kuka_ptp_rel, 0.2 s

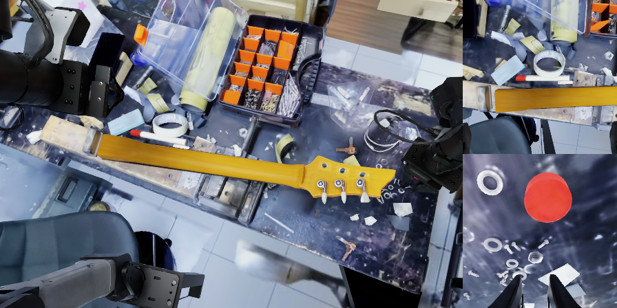R joints 12 114 78 -64 -9 40, 306 -220 40, -20 12 -97, -49 -87 -1, 20. L joints 12 78 98 -84 7 12, 278 350 314, 45 -2 -89, -2 -100 1, 98. Camera 70 40 721, 32 16 -93, 20 -97 -10

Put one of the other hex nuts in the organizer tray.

R: PTP_REL {A1 0.18, A2 0.40, A3 -0.87, A4 1.14, A5 -0.03, A6 0.18}
R: GRIP(20.5)
